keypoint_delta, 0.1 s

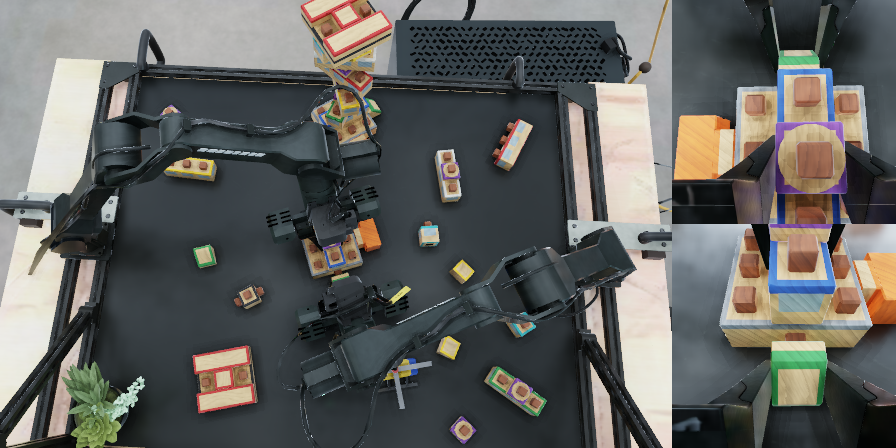R 9 941 159, -22 64 73, 96 0 29, 31. L -13 909 233, 14 87 -48, -96 0 -28, 31. Camera 959, 0 96 28, 100 0 0

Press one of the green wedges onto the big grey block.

R500500502528500508469500491 L500500500530500509470500491
